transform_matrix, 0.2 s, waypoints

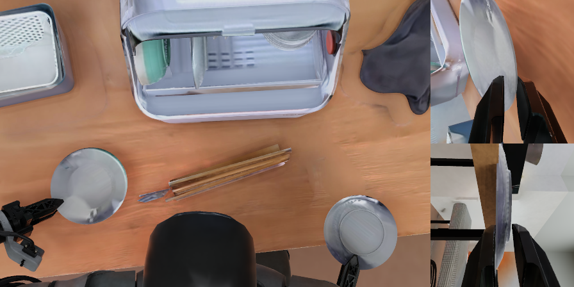R 43 -271 6, 95 -30 0, 0 0 100, 13. L 133 293 57, 42 -70 -58, -38 44 -81, 10. Camera 106 -2 940, 17 0 -99, 3 -100 0
right matrix: 0.299 0.005 0.954 0.043 0.954 0.002 -0.299 -0.271 -0.004 1.000 -0.004 0.006; gripper: 0.013
left matrix: -0.825 -0.379 0.420 0.133 -0.560 0.442 -0.700 0.293 0.079 -0.813 -0.577 0.057; gripper: 0.010

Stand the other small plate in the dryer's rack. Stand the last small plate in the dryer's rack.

right matrix: 0.298 0.004 0.955 0.043 0.955 0.002 -0.298 -0.271 -0.003 1.000 -0.003 0.006; gripper: 0.000
left matrix: -0.759 -0.459 0.462 0.148 -0.598 0.211 -0.773 0.258 0.257 -0.863 -0.435 0.080; gripper: 0.000
